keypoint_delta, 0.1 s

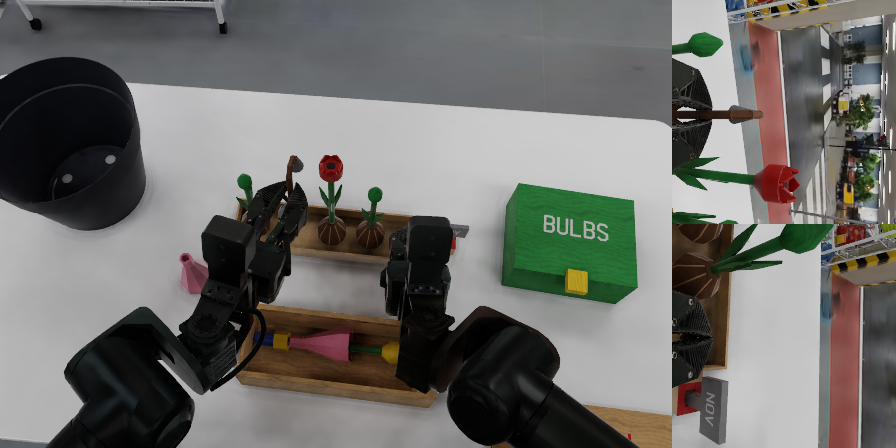R 109 800 366, 4 57 82, 100 1 -6, 0. L -62 703 388, 29 27 92, 95 0 -31, 8. Camera 831, 0 90 43, 100 0 0

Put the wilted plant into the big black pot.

R500502498500502499500502499 L500497501495499502503499499
